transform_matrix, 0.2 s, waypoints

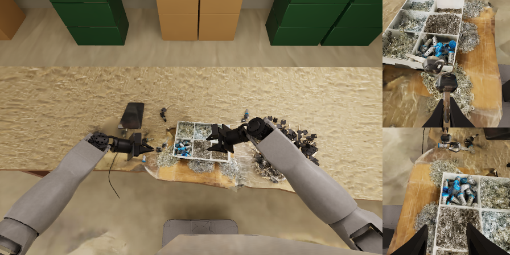R 450 -15 163, 0 77 -64, 100 -1 -1, 41. L 447 235 109, 7 -83 -55, -100 -8 -1, 7. Base. Head 0 63. Camera 158 58 884, 45 0 -89, 0 -100 0
right matrix: 0.012 1.000 -0.003 0.450 0.643 -0.005 0.766 -0.015 0.766 -0.011 -0.643 0.163; gripper: 0.041
left matrix: 0.035 -0.997 0.073 0.447 -0.549 -0.081 -0.832 0.235 0.835 -0.011 -0.550 0.109; gripper: 0.007
base: 0.000 0.000 0.000
head: 0.000 1.104

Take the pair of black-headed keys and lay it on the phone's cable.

right matrix: 0.016 1.000 0.009 0.455 0.653 -0.017 0.757 -0.034 0.757 -0.006 -0.654 0.164; gripper: 0.042
left matrix: 0.065 -0.994 0.091 0.443 -0.556 -0.112 -0.823 0.262 0.829 0.003 -0.560 0.099; gripper: 0.000
